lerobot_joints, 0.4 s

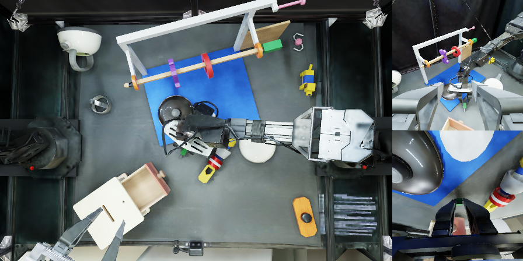R joints -7 32 -5 16 58 107, -4 31 24, -23 10 -97, -51 -86 3, 14. L joints -55 3 -11 71 115 -94, -128 149 394, 81 -47 -34, -50 -87 1, 40. Camera 3 -10 870, 6 1 -100, 0 -100 -1
{"right_j1.pos": -7.3, "right_j2.pos": 32.3, "right_j3.pos": -4.9, "right_j4.pos": 16.3, "right_j5.pos": 58.2, "right_j6.pos": 106.6, "right_grip.pos": 23, "left_j1.pos": -54.6, "left_j2.pos": 3.5, "left_j3.pos": -10.6, "left_j4.pos": 71.1, "left_j5.pos": 115.3, "left_j6.pos": -93.6, "left_grip.pos": 64}

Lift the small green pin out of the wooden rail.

{"right_j1.pos": -5.3, "right_j2.pos": 32.4, "right_j3.pos": -2.6, "right_j4.pos": 23.6, "right_j5.pos": 53.4, "right_j6.pos": 103.1, "right_grip.pos": 0, "left_j1.pos": -54.6, "left_j2.pos": 3.5, "left_j3.pos": -10.6, "left_j4.pos": 71.1, "left_j5.pos": 115.3, "left_j6.pos": -93.6, "left_grip.pos": 64}
